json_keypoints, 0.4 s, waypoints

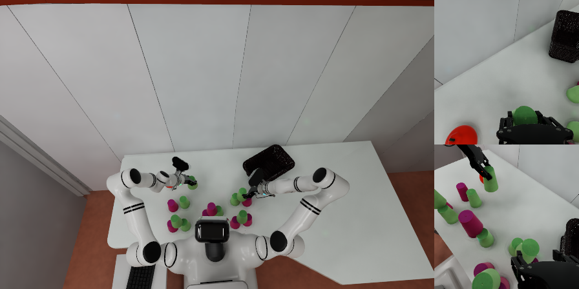R 329 -181 211, 32 38 -87, 77 -64 0, 62. L 429 122 180, 38 -32 -87, -63 -77 0, 45. Camera -153 -14 1431, 54 -2 -84, -6 -100 -2
{"right": {"points": [291.2, -226.9, 315.0, 298.0, -154.4, 211.1, 360.7, -207.1, 210.8]}, "left": {"points": [382.6, 160.5, 284.2, 408.2, 97.0, 180.4, 449.5, 147.4, 180.1]}}

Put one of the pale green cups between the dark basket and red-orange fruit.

{"right": {"points": [291.3, -226.9, 315.0, 297.9, -154.4, 211.2, 360.7, -207.2, 210.8]}, "left": {"points": [438.9, 80.8, 233.0, 466.4, 20.8, 129.1, 502.2, 63.5, 128.8]}}
